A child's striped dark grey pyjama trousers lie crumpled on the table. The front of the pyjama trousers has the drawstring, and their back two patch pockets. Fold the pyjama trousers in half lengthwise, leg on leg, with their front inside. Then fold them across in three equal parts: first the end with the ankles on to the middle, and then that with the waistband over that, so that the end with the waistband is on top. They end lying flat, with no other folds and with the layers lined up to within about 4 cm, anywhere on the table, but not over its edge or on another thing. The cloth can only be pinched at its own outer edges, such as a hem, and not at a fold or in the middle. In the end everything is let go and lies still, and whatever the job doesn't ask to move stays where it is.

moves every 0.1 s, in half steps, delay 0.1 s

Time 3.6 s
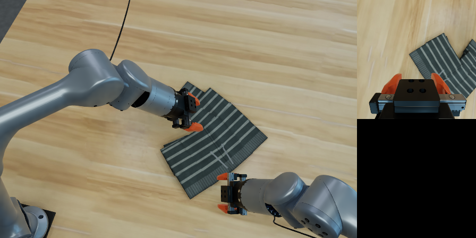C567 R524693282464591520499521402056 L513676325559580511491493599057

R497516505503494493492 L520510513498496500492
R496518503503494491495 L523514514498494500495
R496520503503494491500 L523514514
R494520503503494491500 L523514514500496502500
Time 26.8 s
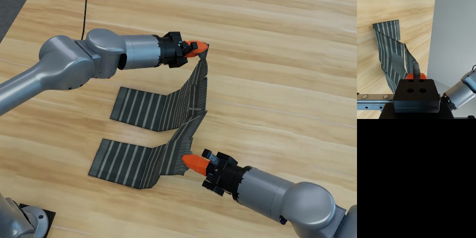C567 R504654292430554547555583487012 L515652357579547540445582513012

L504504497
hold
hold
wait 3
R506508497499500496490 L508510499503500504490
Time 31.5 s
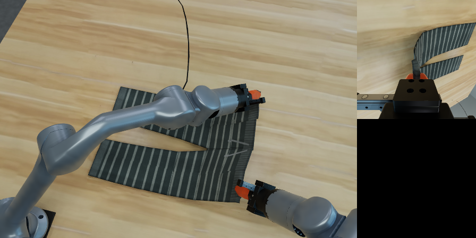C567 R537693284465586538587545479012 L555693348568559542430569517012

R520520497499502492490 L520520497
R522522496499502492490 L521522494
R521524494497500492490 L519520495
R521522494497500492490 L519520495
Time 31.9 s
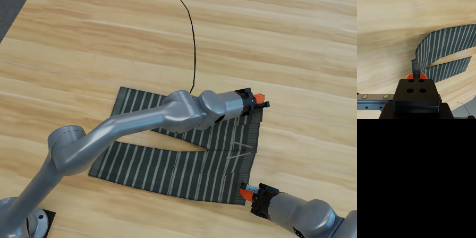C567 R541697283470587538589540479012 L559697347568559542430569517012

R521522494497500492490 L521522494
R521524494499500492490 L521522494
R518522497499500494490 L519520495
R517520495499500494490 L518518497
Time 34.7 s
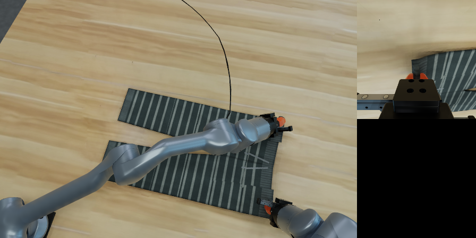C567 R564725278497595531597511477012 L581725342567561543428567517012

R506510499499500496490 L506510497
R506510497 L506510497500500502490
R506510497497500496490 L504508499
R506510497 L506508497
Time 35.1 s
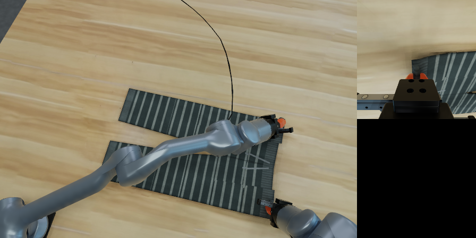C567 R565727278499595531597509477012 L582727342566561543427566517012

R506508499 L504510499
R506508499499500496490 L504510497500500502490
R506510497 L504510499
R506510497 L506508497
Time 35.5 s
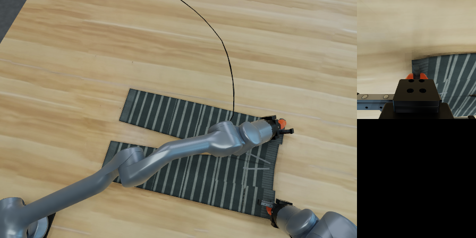C567 R566729278500595530597507477012 L583728342566562543427566517012

R506510497499500496490 L504510497500500502490
R504508499 L504508497
R502504498 L502504500
hold
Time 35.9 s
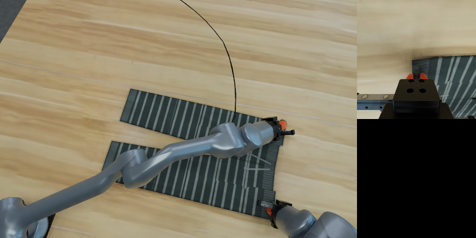C567 R567730278502595530597505477012 L584730342565562544426565517012

hold
hold
R500500500500500500514 L500500500500500502514
R500500500500500500510 L500500500500500500511
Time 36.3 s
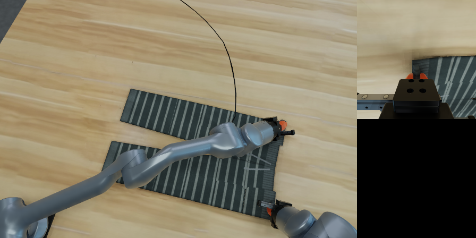C567 R567730277502595530597505477013 L584730342565562544426565517013

R500500500500500500508 L500500500500502500508
hold
hold
hold
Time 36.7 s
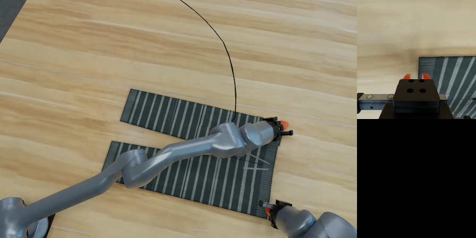C567 R567730277502595530597505477021 L584730341565563543426565518022

R500496500500500500516 L498498500500500500516
R500492498500500500516 L498494498500500500516
R498488500500500500517 L495482497500500500517
R498488500500500502509 L493474495500500500509
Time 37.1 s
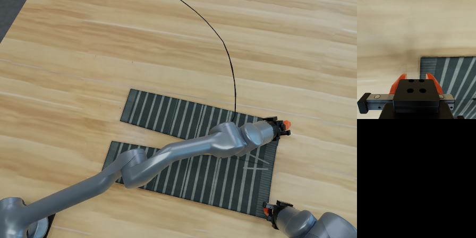C567 R567729277502596529597505477038 L583729341565563543426565518038

R496486503500500502505 L493470493500500500505
R498486500 L491472493
R498486500 L493472493
R498488500 L493474493
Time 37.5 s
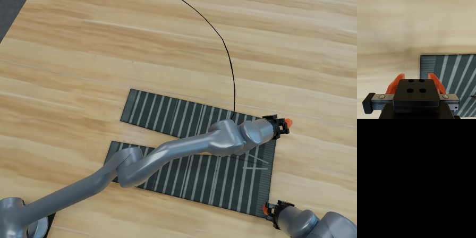C567 R567727277502596529597505477044 L581723341565563543426565518045

R496488503 L493476495
R496488501 L491474495
R496486501 L487472496
R496486501 L487472496
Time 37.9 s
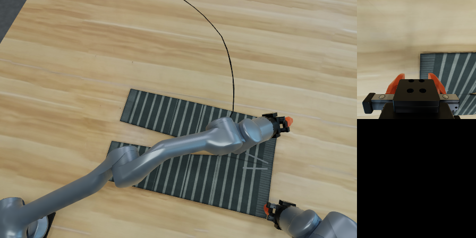C567 R567725276502596529597505477044 L580718340565563543426565518045

R498486500 L489470498
R498488500 L489476498
R496488501 L488478500
R496488501 L486478502
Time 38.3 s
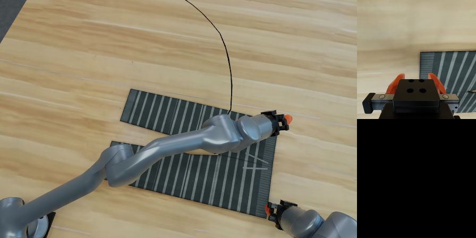C567 R567722276502596529597505477044 L577713339565563543426565518045

R498488500 L485474505
R498488500 L484476503
R498488500 L486478502
R496488503 L490482502
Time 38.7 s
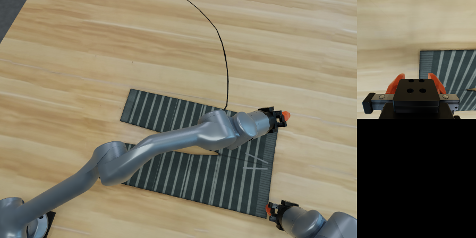C567 R567720276502596529597505477044 L574709340565563543426565518045

R496490503 L490486502
R498492500 L490486502
R498492500 L492486501
R498492502 L492488501
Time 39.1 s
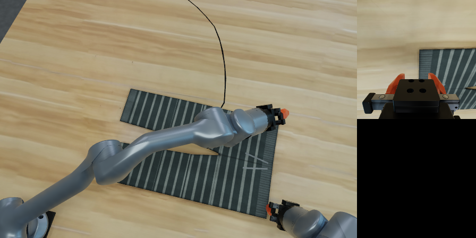C567 R567719276502596529597505477044 L573706340565563543426565518045

R498494502 L492490501
R498494500 L492490501
R498494500 L492492501
R498494502 L494492501
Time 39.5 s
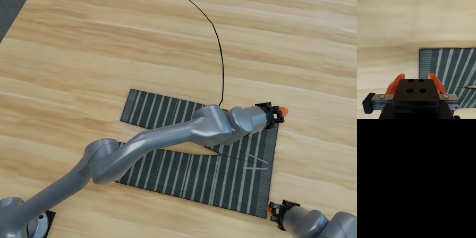C567 R567718276502596529597505477044 L571704341565563543426565518045

R498494502 L494492501
R498494502 L494492501
R498494500 L494492501
R498494500 L494490501
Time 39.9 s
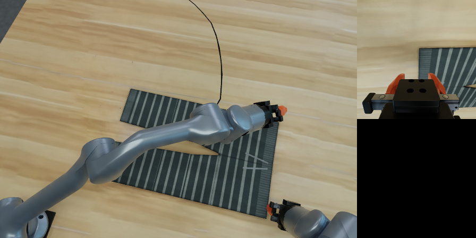C567 R567717275502596529597505477044 L570702341565563543426565518045

R498494502 L494492501
R498494502 L494492501
R498494500 L494494501
R498494500 L494492501
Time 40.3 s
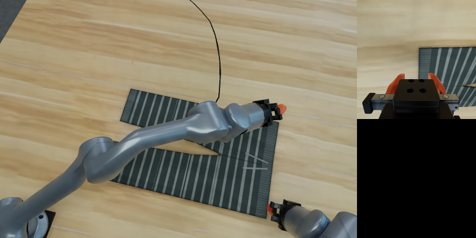C567 R567716275502596529597505477044 L569700341565562543426565518045

R498496502 L494496499
L498498498
hold
hold
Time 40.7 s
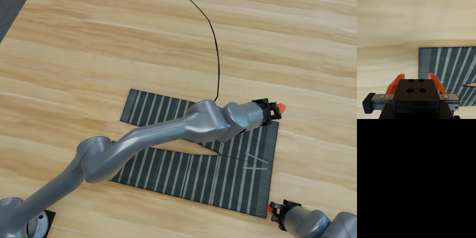C567 R567716275502596529597505477044 L568699341565563543426565518045

hold
hold
L498502500
L493504505503502504500
L488506512505504507500
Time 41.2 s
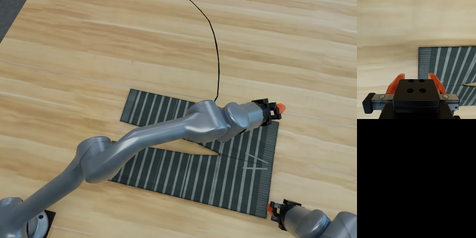C567 R567715276502596529597505477044 L568700341565563543425564518045

L481510519506506511500
L476514524508510513500
L468518528509512517500
L461520531512512520500
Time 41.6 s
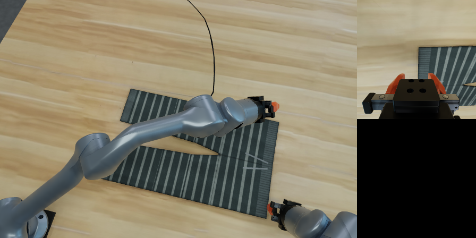C567 R567715276502596529597505477044 L564703345562566542421556527045

L457520536512516520500
L451524537510518525500
L444526540513520526500
L444526538513522526500
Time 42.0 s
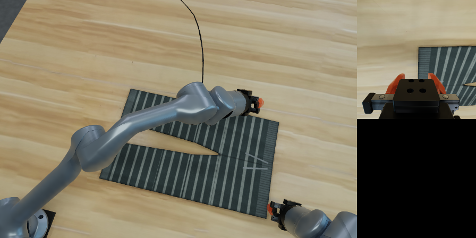C567 R567715276502596529597505477044 L555708351555573541418539542045

L436528539511524529500
L434526540509526529500
L429526538509526529500
L427526535509528527500
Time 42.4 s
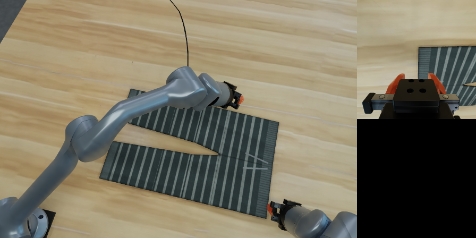C567 R567715276502596529597505477044 L541714359546581537422517560045

L422526531505532528500
L420524530505532528500
L420522530504532526500
L419522522500534526500
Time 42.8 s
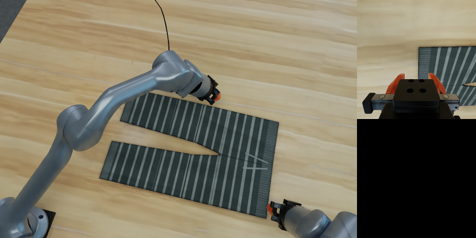C567 R567715276502596529597505477044 L525719365537588531438499578045

L419520522500534524500
L422518517499534520500
L421518511497534521500
L423512511495534519500
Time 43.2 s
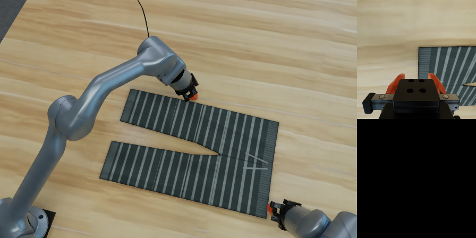C567 R567715276502596529597505477044 L509724368528593522463490592045

L426512508494532515500
L428512506494532513500
L431508499494530511500
L437504500493528509500
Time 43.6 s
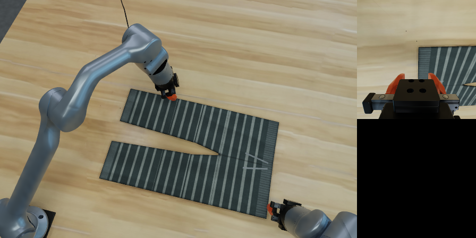C567 R567715276502596529597505477044 L494726368521597511489491599045

L443504497493528509500
L449504498495526507500
L453504496493522505500
L456500493492520503500
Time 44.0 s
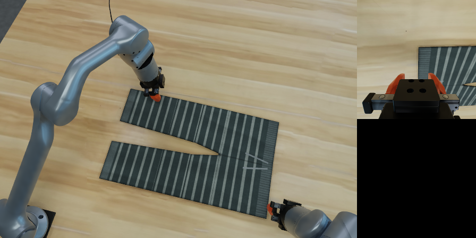C567 R567715276502596529597505477044 L482727368517599503510495599045

L463500496496518503500
L469500495496514503500
L477498496496510501500
L484498499496508501500
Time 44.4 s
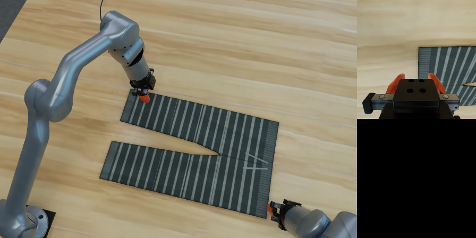C567 R567715276502596529597505477044 L475727366515599497523499597045

L490500500
hold
hold
hold
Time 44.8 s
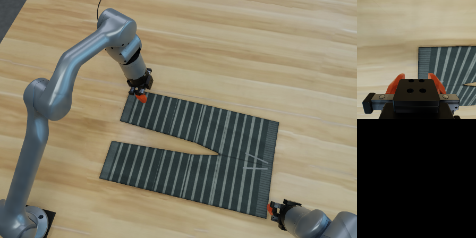C567 R567715276502596529597505477044 L474727366515599496525501597045

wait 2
R498498502500502500500
R494496511498510502500
R488494524496518503500
R480492538495526505500
R476490551493534507500
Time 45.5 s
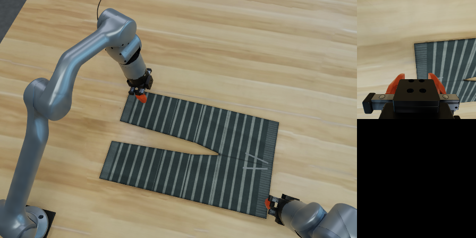C567 R564714279502596528594507468044 L474727366515599496525501597045

R476490565491542508500
R476494575491548508500
R480498585491552510500
R485504592491556510500
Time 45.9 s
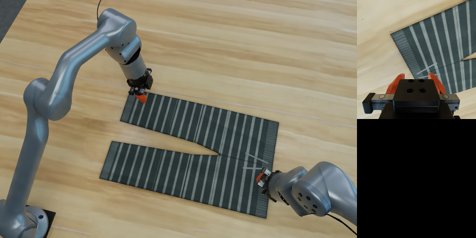C567 R559712293504598522579510439044 L474727366515599496525501597045

R492510597489560508500
R499518600489560508500
R507524600489560510500
R516530597489560510500
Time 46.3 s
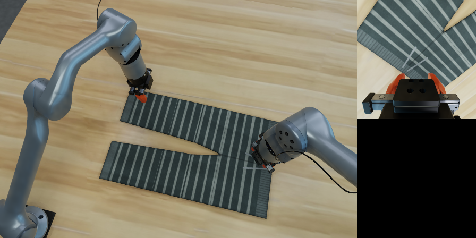C567 R557713313504599513545510411044 L474727366515599496525501597045

R526534593491558508500
R530538584491554506500
R533540574491552506500
R533540563493546505500
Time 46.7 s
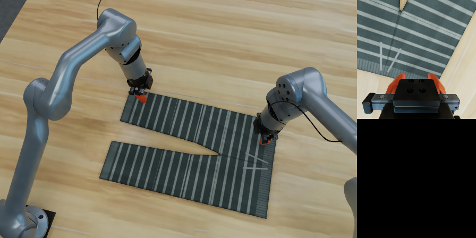C567 R562719331502600506505506400044 L474727366515599496525501597045

R533536551493540505500
R529530540492532503500
R523524529494524503500
R513516516498514500500
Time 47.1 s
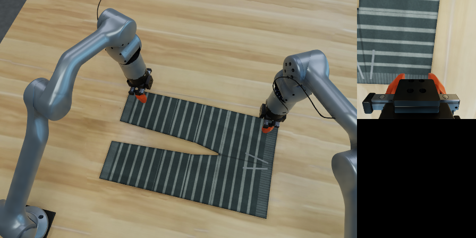C567 R568725341500600501478501402044 L474727366515599496525501597045

R505508505
hold
hold
hold
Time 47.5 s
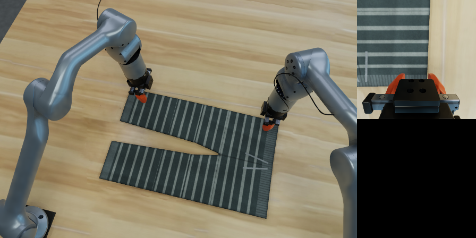C567 R569727342500600500474500403044 L474727366515599496525501597045

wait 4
R502500500 L496500501
R502502502 L492502501
R502502502 L490502504
R502504502 L490500504
R503502504 L492500503
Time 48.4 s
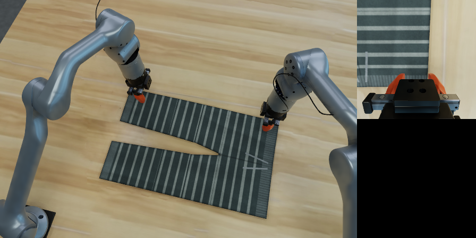C567 R569727342500600500474500403044 L472728367514599495525501597045

R503502504 L492500503
R503504504 L492500503
R503504504 L490500504502498500500
R503502504 L490500504
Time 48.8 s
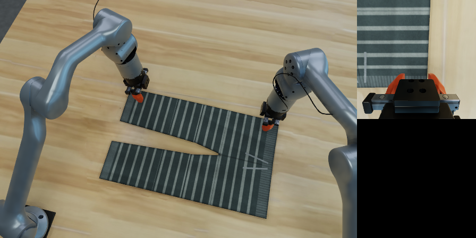C567 R569728342500600500474500403044 L471729367515599496525501597045

R503502504 L492500501
L496500503
L498498502
hold
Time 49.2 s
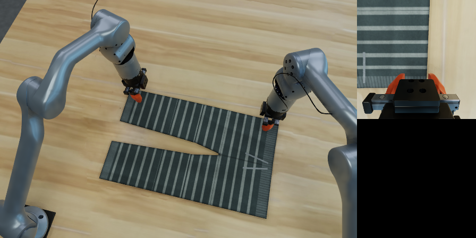C567 R569728343500600500474500403044 L470729368515599496524500597045

hold
hold
R502502502 L500502502
R503506504 L501506504
R503508504 L501508504
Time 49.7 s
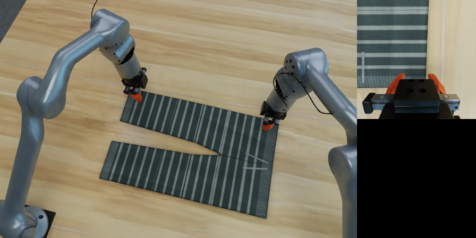C567 R569728343500600500474500403044 L470729368515599496524500597045

R501508506 L501508506
R501508506 L501508508
R503508504 L501508506
R503508504 L501508506
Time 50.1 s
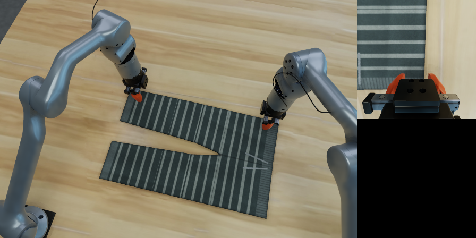C567 R569730344500600500474500403044 L470730369515599496524500597045

R501508506 L501508508
R501508506 L501508508
R503506506 L501506506
R503506506 L501506506
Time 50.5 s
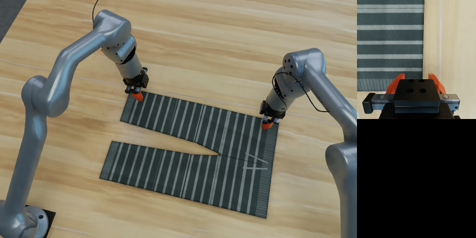C567 R570731345500600500474500403044 L470732370515599496524500597045

R501506506 L501508506
R500508502 L501510504
R500510500 L500510502
R502510500 L500510500
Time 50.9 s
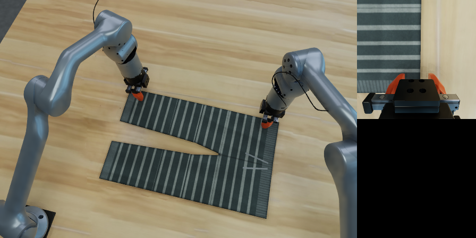C567 R570733346500600501474501403044 L470733371515599496524500597045

R502508498 L500506500
R500500500 L500500500
R500500500
hold
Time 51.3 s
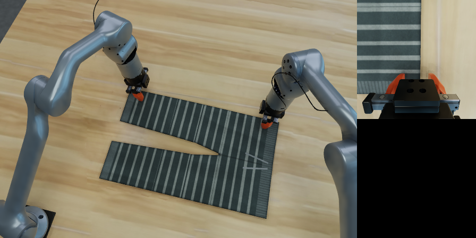C567 R570734346500600500474500403044 L470734371515599497524500597045

hold
R500502500500500500460 L500502500500500500460
R500502500500500500460 L500500500500500500460
R500500500500500500468 L500500502500500500468
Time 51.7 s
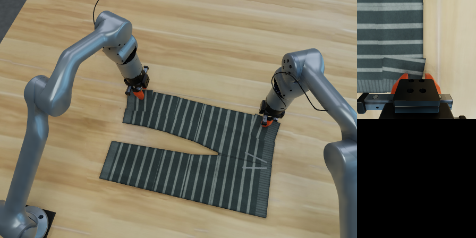C567 R570734347500600501474501403022 L470734371515599497524500597023

R502502498500500500487 L500502498500500500487
R500500498500500500488 L500500500500500500487
R500500498500500500488 L500500500500500500487
hold
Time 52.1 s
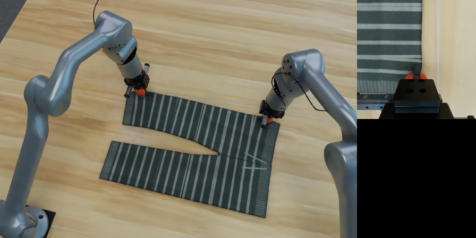C567 R570734347500600501474501403013 L470734371515599496524500597014

hold
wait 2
R500478498506500499490 L500478498506500499490
R499456496511500496490 L499458496511500496490
R494420487519500495490 L497426484519500493490
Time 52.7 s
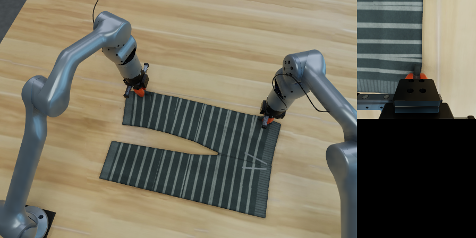C567 R571731346501600503474503404013 L470732371515599499524497597014

R490400477526498496490 L493408473525500494490
R485394462530498495490 L492402455529500493490
R483400450529498493490 L490410443529500491490
R483432458519498495490 L490440453519500495490
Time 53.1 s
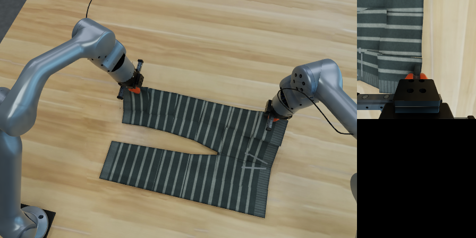C567 R569713341506598521474522406013 L468715365520597517523479595014

R487462472512498498490 L493468469511500496490
R492478479508498499490 L496482476508500497490
R492476479510500498490 L496482476508500499490
R492476479510500498490 L496482478508500499490
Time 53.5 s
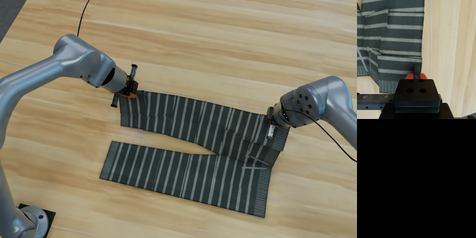C567 R568705335508595529476530408013 L467709358522594525522470593014

R490478477508498499490 L496482478508500497490
R492478479508498499490 L496482478510500496490
R493482485506500499490 L497486482508502499490
R493484483508500499490 L499488482506502499490
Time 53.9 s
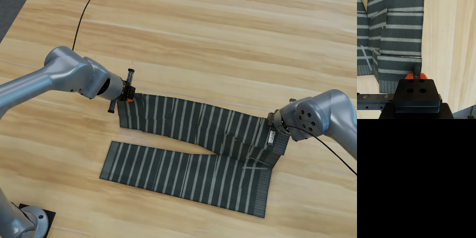C567 R566701330509593534477536410013 L466706354523592531522464591013

R492484477508500499490 L497490480506500497490
R489484473508498499490 L496490474506500497490
R490484475508498499490 L496490474506500499490
R490484475508500499490 L496490476506500499490
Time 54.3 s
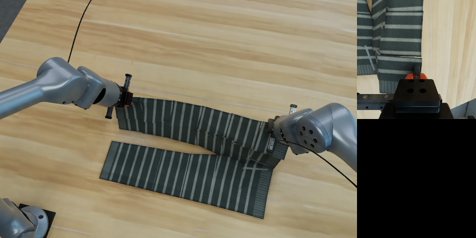C567 R565699326511591539477541412013 L465705350524591534522461589013

R490484475510500498490 L496490476506500497490
R490484475510498498490 L496490476506500497490
R492486479506498501490 L497490480
R492490479506498501490 L496494478506500499490
